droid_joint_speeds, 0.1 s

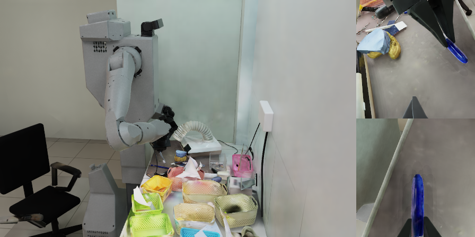R joints -17 -60 77 128 7 -30 41, 161 -62 31, -18 50 -85, 94 34 0, 10. L joints -43 9 0 -124 -26 -27 72, 200 54 77, 13 -90 -42, -92 5 -38, 0. Camera 461 -1812 883, -10 93 -34, 99 11 0

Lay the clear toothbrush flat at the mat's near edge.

[0.51, 0.11, -0.42, 0.07, -0.22, -0.46, -0.51, 1.00, 0.00, 0.00, 0.00, 0.00, 0.00, 0.00, 0.00, 1.00]
